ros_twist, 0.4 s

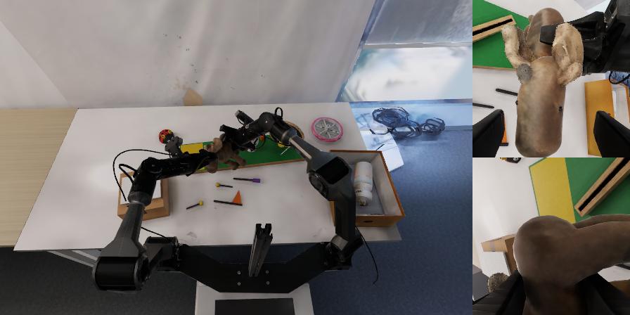R 363 93 204, 10 69 -71, -7 -71 -70, 45. L 256 156 260, 52 -63 -58, -4 -70 72, 74. Camera -196 46 966, 55 1 -84, 0 -100 -1

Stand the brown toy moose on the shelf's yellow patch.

right_twist: {linear: {x: 0.000, y: 0.000, z: 0.000}, angular: {x: 0.00, y: 0.00, z: 0.00}}
right_gripper: {position: 0.000}
left_twist: {linear: {x: 0.031, y: -0.014, z: -0.048}, angular: {x: -0.06, y: -0.04, z: -0.29}}
left_gripper: {position: 0.075}
